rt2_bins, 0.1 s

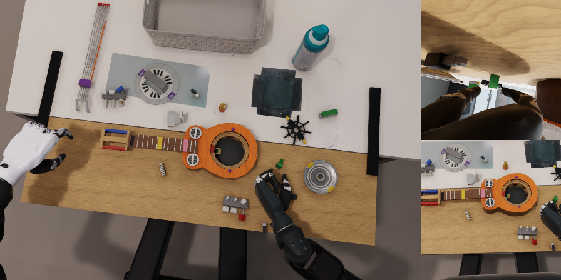R 437 -201 28, 79 -35 -51, 29 94 -18, 29, tips -16 92 168, -16 145 178, -33 104 137, -39 104 115, -53 104 115. L 406 328 174, 4 -52 -85, 91 -33 25, 41, tips 42 103 149, 42 168 146, 50 116 106, 63 116 91, 86 113 82. Camera 297 -33 1038, 20 3 -98, 14 -99 0

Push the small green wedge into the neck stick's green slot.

0 128 128 128 128 128 128 152 128 128 128 128 128 128 128 128 128 128 128 128 128 128 128 128 128 128 128 128 128 62 128 128 128 128 128 128 128 128 128 128 128 128 128 128 128
